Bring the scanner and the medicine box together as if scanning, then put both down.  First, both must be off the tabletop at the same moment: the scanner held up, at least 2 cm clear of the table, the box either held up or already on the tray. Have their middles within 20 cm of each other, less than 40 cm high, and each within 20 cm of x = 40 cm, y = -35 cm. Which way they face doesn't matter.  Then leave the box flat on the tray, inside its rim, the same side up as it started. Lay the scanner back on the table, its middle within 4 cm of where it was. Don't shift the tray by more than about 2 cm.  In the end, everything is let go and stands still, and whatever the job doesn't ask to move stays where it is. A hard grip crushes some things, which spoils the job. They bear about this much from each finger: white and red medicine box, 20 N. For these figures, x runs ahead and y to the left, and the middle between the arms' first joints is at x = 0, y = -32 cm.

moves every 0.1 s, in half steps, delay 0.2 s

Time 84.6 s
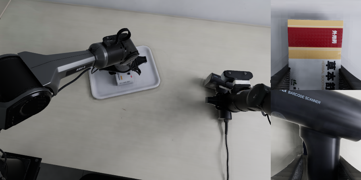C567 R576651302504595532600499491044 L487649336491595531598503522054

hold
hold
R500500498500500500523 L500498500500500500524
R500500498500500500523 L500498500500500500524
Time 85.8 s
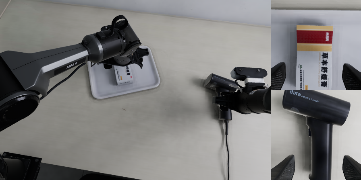C567 R576636296503594533600500491066 L488635335491594533598502521077

R503484497 L500484490
R504488501 L501492494
R504488501 L501492494
R502490502 L501490494
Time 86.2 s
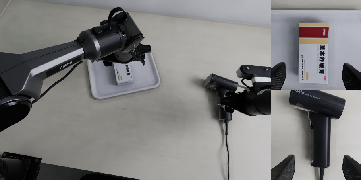C567 R575630293503595531600500491066 L489629333491594533598502521077

R502494502 L501492496
L502492500
L500494500
hold
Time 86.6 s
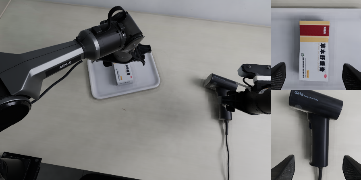C567 R576629294503595532600500491066 L489628332491594532598503521077

hold
hold
hold
hold
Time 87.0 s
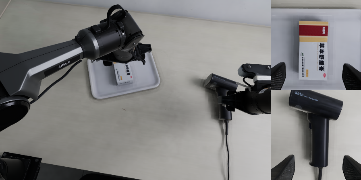C567 R576629294503595532600500491066 L489627332491594532598502521077

hold
hold
hold
hold
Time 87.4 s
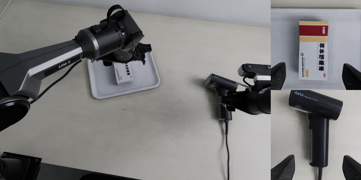C567 R576629294503595532600500491066 L489627332491594532598502521077

hold
hold
hold
hold
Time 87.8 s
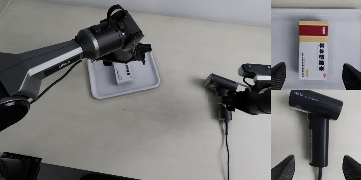C567 R576629294503595532600500491066 L489627332491594532598502521077

hold
hold
hold
hold
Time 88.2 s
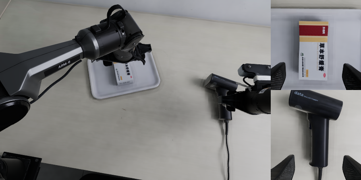C567 R576629294503595532600500491066 L489627332491594532598502521077

done
